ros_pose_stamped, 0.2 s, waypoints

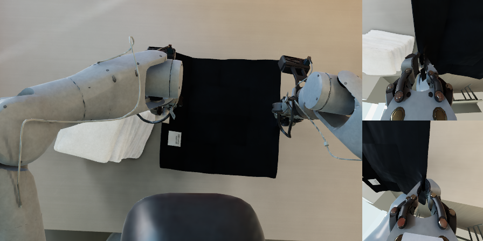R 408 -231 157, 1 23 -97, -5 -97 -23, 9. L 418 57 157, -1 -4 -100, -3 -100 4, 9. Camera 189 7 1271, 17 1 -99, 5 -100 0
right_pose: {position: {x: 0.4079, y: -0.2305, z: 0.1575}, orientation: {x: -0.993, y: 0.023, z: -0.001, w: 0.118}}
right_gripper: {position: 0.0086}
left_pose: {position: {x: 0.4181, y: 0.0569, z: 0.1567}, orientation: {x: 1.000, y: -0.017, z: -0.007, w: 0.019}}
left_gripper: {position: 0.0086}

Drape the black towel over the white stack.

right_pose: {position: {x: 0.4046, y: -0.2082, z: 0.1684}, orientation: {x: -0.991, y: 0.025, z: -0.001, w: 0.131}}
right_gripper: {position: 0.0000}
left_pose: {position: {x: 0.4198, y: 0.0749, z: 0.1671}, orientation: {x: 1.000, y: -0.023, z: -0.003, w: 0.019}}
left_gripper: {position: 0.0000}
